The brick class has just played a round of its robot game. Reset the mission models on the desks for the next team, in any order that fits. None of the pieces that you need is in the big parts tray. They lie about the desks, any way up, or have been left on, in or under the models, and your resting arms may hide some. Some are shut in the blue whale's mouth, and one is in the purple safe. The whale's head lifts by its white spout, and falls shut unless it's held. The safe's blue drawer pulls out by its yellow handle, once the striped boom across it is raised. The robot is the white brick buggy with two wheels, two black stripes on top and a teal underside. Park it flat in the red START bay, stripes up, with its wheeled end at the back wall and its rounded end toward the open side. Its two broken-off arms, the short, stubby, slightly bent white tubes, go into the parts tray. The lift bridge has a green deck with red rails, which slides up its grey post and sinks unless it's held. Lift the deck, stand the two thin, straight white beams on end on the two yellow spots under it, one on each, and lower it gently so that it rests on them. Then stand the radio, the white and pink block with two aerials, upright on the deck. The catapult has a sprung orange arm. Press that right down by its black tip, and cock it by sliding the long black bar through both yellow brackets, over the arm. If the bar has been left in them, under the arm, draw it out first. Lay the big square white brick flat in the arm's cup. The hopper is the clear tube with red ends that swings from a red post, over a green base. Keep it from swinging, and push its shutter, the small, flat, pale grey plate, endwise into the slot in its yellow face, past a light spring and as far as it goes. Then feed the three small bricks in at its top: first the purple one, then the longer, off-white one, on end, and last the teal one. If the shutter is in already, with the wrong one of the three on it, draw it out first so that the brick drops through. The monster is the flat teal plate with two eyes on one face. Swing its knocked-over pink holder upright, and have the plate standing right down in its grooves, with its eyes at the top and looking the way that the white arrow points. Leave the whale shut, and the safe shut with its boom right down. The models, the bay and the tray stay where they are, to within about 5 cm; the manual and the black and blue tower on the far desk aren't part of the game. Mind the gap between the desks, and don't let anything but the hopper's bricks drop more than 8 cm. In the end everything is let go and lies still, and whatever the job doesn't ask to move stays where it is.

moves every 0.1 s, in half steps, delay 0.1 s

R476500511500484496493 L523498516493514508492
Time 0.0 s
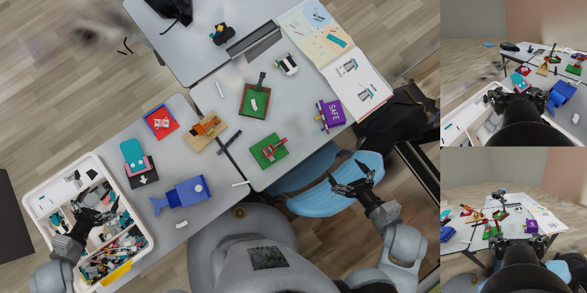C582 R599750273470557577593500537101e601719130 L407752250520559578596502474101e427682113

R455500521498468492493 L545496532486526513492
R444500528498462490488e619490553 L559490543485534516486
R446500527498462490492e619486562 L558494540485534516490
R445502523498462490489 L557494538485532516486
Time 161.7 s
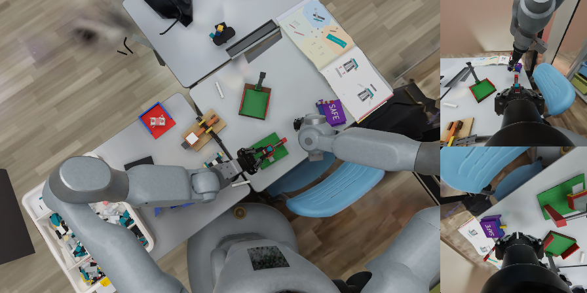C582 R576776317512591539402516493007e633654261 L543760285572554543552500414016e423657250

R451496514497512508500
R450496512497510508510e477522517 L499502498500498500514
R435498508493516510510e469528523 L499500498499498498511
R422496512494518511508 L501500497499500498509
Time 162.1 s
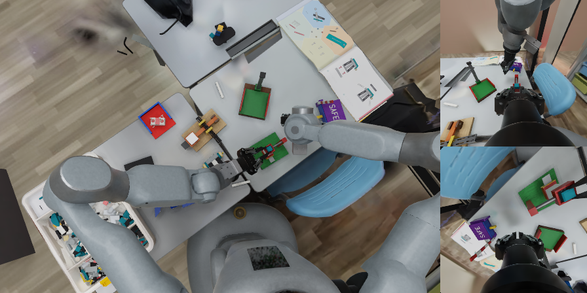C582 R567776319511593535401511501010e627656265 L543760285572554544552500415017e423658250

R448496511497512508500 L501502497
R460496509496510506507
R460498505494510507506
R458496508496508506500
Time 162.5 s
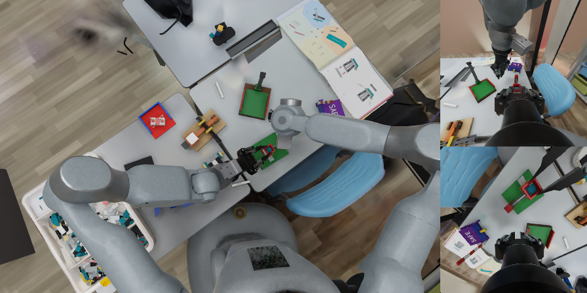C582 R554776320508595529401505512020e620660270 L544760285572554544552499415026e423658250

R468498508497508503500
R472498506499506503500
R478498504499506503500e493514503
R481498502e496514502
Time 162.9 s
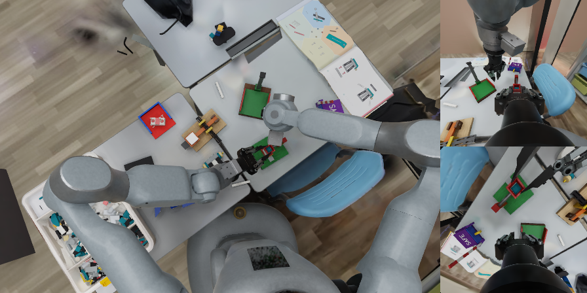C582 R549776321507596527401503517022e616661272 L544760285572553544552499415026e423658250

R482498504500504504500
R484496503
R484496503499502503500
R481498502497502503500
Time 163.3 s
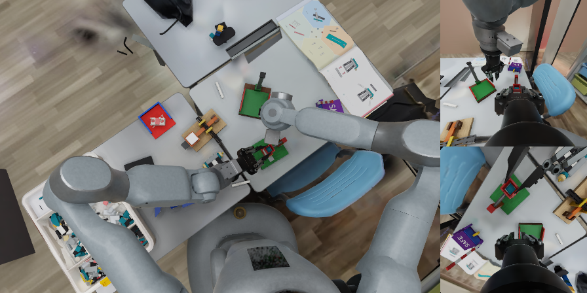C582 R546776321506596526402501520022e616663272 L544760285572553544552499415026e423658250

R486498502
R492498502
R494498501
R494498501
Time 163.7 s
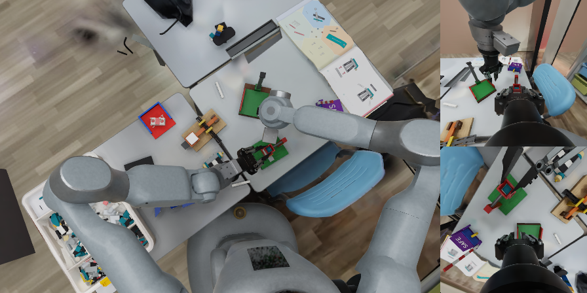C582 R545776321506597525402501520022e615663273 L544760285572553544552499415026e423658250

R494498501
R496498500
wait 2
R501518506 L498470496
R502538510 L496442495499500503500
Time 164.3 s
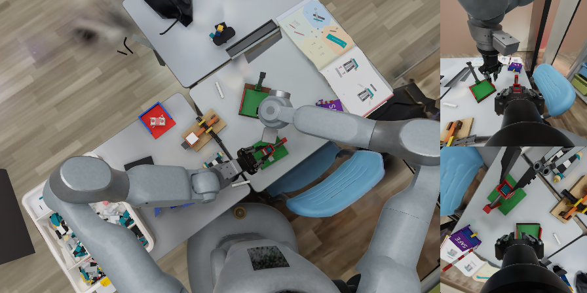C582 R544776322505597525402500520022e614664273 L543760285572554543552499415026e423657250

R505538506 L503438501
R507532506 L487476482500506504500
R504530509 L465512461495510513500
R505528506 L463516467495510513500
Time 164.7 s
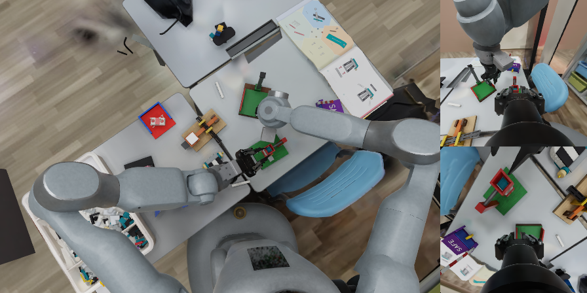C582 R544782323505597525402500520022e612667273 L540755281570559540550499413026e420650247

R503516503 L468518469497510512500
R503504501 L463528468496510515500
L464530466496510515500e488494488
R502502499500502500478 L463528468498508514500e488496488
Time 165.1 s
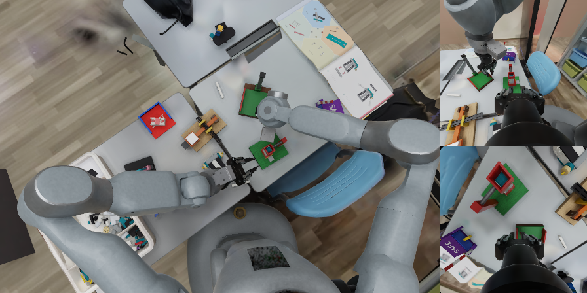C582 R544785324505597525402500520022e612669273 L533761274567567532544500410026e418646245

R502502499500502500478 L464530464495508513500
R502502499500500500487 L466528465495510513500
L466528469496510515500
L464532466496510515500
